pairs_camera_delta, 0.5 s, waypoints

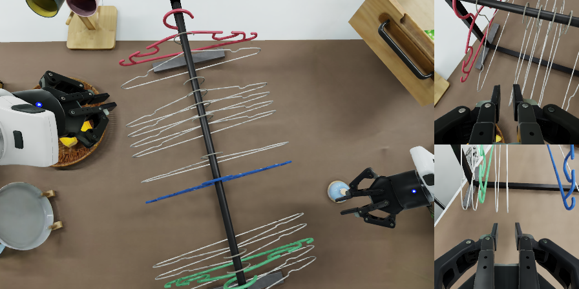R 299 144 655, -73 36 58, -32 -93 18, 28. L -203 -75 502, 36 -28 89, 57 82 3, 17. Camera 874, 0 -16 -99

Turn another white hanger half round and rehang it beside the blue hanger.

R: position x=-47 y=+20 z=+38 rotation rx=+1.5 ry=+0.4 rz=+0.1 grip=-1 | L: position x=-3 y=+7 z=+8 rotation rx=-0.7 ry=-1.4 rz=-1.6 grip=+1
